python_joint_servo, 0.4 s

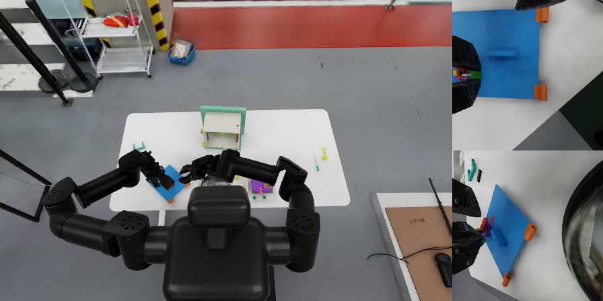R joints -57 -15 76 -97 137 -50 -15, 384 207 89, 7 70 -71, -100 8 -1, 26. L joints -60 73 -84 -116 -24 6 -70, 364 311 48, 3 3 -100, -75 66 0, 11. Camera -122 -30 1256, 49 1 -87, 1 -100 -1
right.servo_j([-1.000, -0.260, 1.329, -1.685, 2.396, -0.868, -0.264])
right.gripper.move(0.026)
left.servo_j([-1.051, 1.279, -1.474, -2.026, -0.411, 0.107, -1.225])
left.gripper.move(0.011)

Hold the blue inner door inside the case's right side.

left.servo_j([-1.054, 1.279, -1.473, -2.013, -0.408, 0.095, -1.222])
left.gripper.move(0.000)
